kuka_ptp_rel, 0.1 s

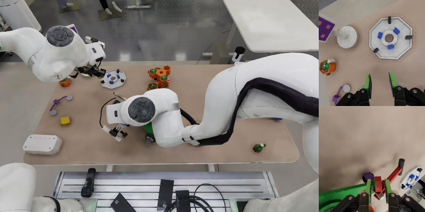R joints 32 17 24 -119 -60 159 -41, 387 162 77, 47 33 -82, 40 75 53, 28. L joints -78 -21 65 -135 52 141 -35, 565 320 142, 44 11 -89, -18 -96 -20, 38. Camera -10 -1 721, 56 2 -83, 0 -100 -2

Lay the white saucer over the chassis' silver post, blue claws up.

R: GRIP(28.4)
L: PTP_REL {A1 -6.11, A2 6.23, A3 7.07, A4 2.25, A5 -9.40, A6 1.21, A7 0.70}
L: GRIP(37.9)
